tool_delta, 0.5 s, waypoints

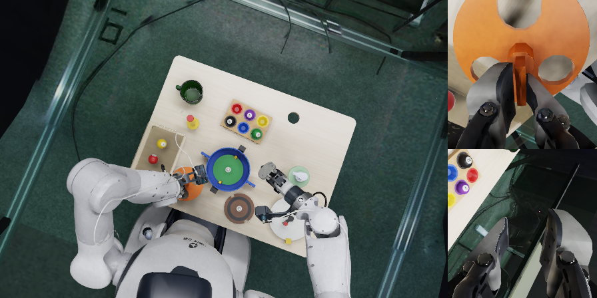R 128 1165 29, -62 50 61, -35 -87 35, 29. L -155 1435 -19, 17 98 6, 30 0 -95, 8. Camera 1535, 0 100 8, 100 0 0

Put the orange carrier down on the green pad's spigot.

R500500500500500500501 L573507452500500499492
